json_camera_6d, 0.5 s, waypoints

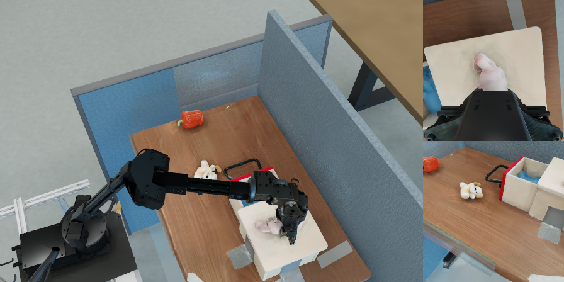R 156 184 900, 7 54 84, 19 82 -54, 25. Camera 962, 0 -58 -82
{"arm": {"position": [0.156, 0.184, 0.900], "rotation": [0.980, -0.196, 0.041, 0.187, 0.820, -0.541], "gripper": 0.025}}

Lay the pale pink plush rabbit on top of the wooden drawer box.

{"arm": {"position": [0.154, 0.176, 0.888], "rotation": [0.982, -0.187, 0.038, 0.178, 0.824, -0.537], "gripper": 0.056}}
